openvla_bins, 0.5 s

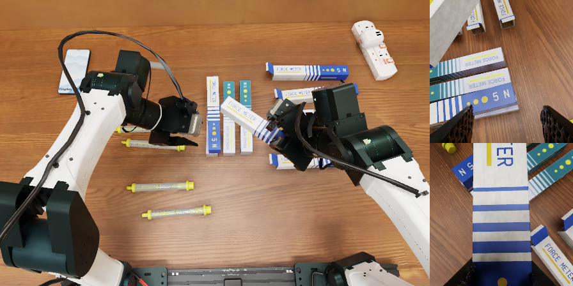R 142 -6 666, -42 -4 91, 59 -77 24, 32. L -47 -24 683, 73 27 63, -20 96 -19, 50. Camera 801, -1 -34 -94

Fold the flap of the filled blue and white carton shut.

92 100 139 128 149 193 76 85 142 132 124 102 118 131
